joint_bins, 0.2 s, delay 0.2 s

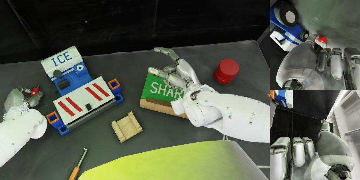R joints 63 -46 -4 91 -10 -34 27, 535 -76 200, 40 91 6, -86 35 38, 95, tips -62 -41 198, -63 -157 198, -25 -78 96, -5 -80 91, 14 -87 81. L joints 75 -45 -28 62 -33 -44 -21, 594 381 12, 56 -23 -79, 36 93 -2, 33, tips -48 74 196, -46 115 196, -26 76 99, -5 79 94, 13 84 83. Camera 167 43 784, 44 -7 -90, -16 -99 0

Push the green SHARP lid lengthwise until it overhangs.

128 128 128 128 128 128 128 255 128 128 128 128 128 128 128 128 128 128 128 128 128 128 128 132 124 126 134 126 127 126 95 128 128 128 128 128 128 128 128 128 128 128 128 128 128 128
